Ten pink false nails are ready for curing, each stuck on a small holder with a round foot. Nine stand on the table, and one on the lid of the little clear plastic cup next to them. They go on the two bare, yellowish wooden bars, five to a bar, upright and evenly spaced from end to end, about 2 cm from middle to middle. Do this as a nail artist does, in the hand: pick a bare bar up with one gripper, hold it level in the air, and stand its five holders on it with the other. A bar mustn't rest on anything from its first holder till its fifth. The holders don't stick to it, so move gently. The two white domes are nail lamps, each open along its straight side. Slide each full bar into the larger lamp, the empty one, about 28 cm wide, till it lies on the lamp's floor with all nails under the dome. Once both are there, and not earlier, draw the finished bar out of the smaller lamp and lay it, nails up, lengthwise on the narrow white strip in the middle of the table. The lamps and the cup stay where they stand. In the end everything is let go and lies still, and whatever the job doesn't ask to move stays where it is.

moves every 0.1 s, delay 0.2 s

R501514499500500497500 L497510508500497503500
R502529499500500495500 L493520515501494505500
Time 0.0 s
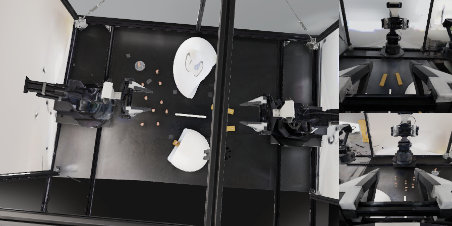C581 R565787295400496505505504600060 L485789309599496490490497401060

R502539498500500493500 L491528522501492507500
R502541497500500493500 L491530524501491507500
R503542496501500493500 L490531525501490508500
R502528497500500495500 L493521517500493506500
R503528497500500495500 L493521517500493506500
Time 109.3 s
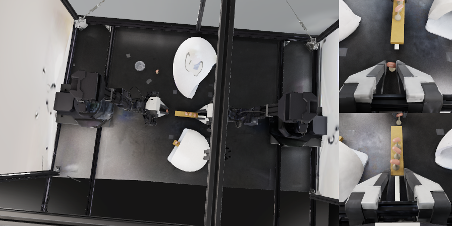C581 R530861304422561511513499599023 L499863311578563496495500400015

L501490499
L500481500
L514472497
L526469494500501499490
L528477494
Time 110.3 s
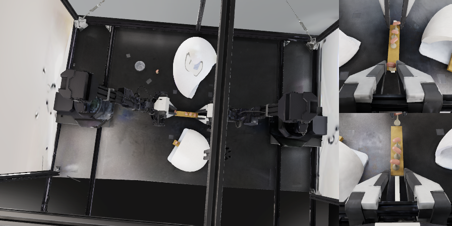C581 R530861304422561511513499599023 L510853308578563495494500400015

L510498498500501500490
L510498498
L510498498
L507498500
L504498500
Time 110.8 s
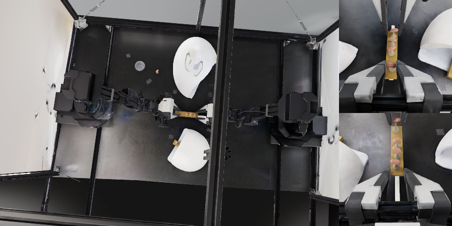C581 R530861304422561511513499599023 L514853307577563494492500400015

L502498500
L502498500
L502498500
L502498500
L501498500
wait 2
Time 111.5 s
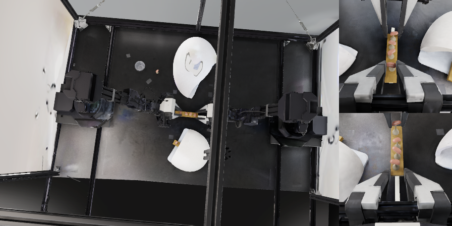C581 R530861304422561511513499599023 L515853307577563494492500400015

L503501501
L507503502500499499490
L506505502
L504505502
L503503501
L502503501
L501502501
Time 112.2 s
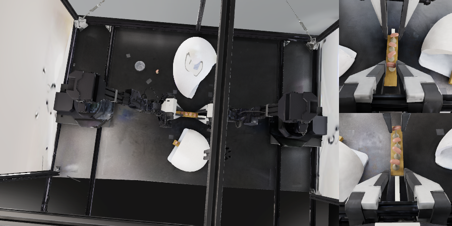C581 R530861304422561511513499599023 L517854307578563494493500400015

L500502501
L500500501500499500514
L500501501500499500512
L500501501500500500509
hold
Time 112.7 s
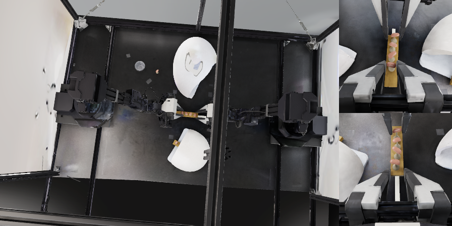C581 R530861304422561511513499599023 L517855307578562495494499400020

hold
hold
L490492503
L479485505
L473488517500493500500
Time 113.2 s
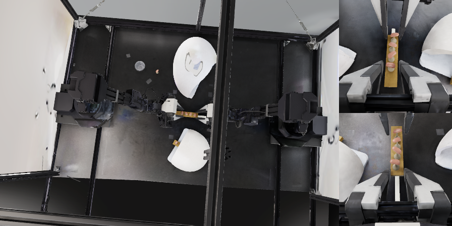C581 R530861304422561511513499599023 L517855307578562495493500400025

L471496530500488501500
L475502533500486501500
L477504537500484500500
L476506538500483500500
L477506537500484501500
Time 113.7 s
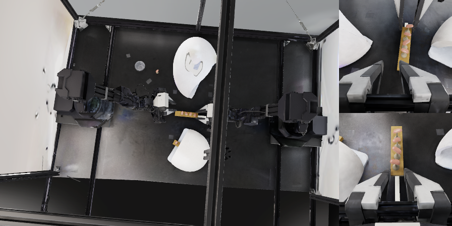C581 R530861304422561511513499599023 L508852315578562504505500400025

L477506537500484501500
L476507539500483500500
L478507534500484500500
L477507534500484501500
L476508535500483501500
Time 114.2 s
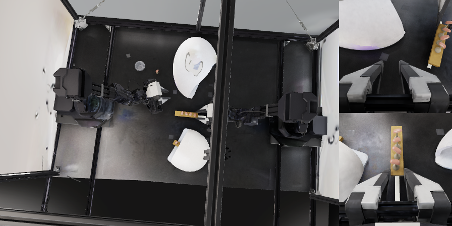C581 R530861304422561511513499599023 L500854330576562522528500404025

L478507532500485501500
L478507532500484501500
L478509530500485502500
L477510528500485502500
L482509519500490502500
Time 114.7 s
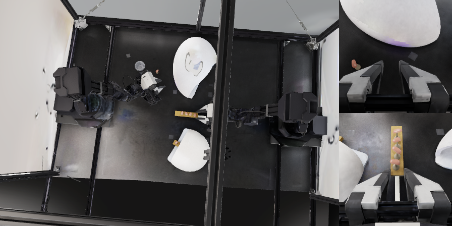C581 R530861304422561511513499599023 L492855343569561539550499413025

L484508516500492503500
L485507514499493503500
L485508515499492502500
L486508512500493502500
L487508510500494502500
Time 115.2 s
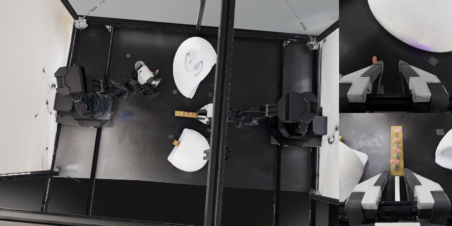C581 R530861304422561511513499599023 L488856351563561548562499421025

L488507509499495502500
L487507509499495503500
L487506509499495502500
L488506507499496502500
L490506505500497502500
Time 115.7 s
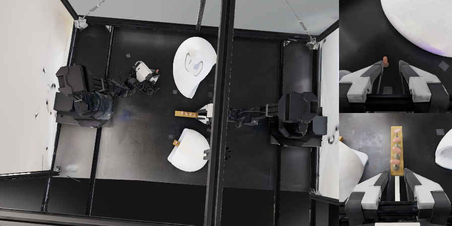C581 R530861304422561511513499599023 L485857355559561553567499426025

L491506502500498503500
L492506501
L493506499
L494506499
L495505499
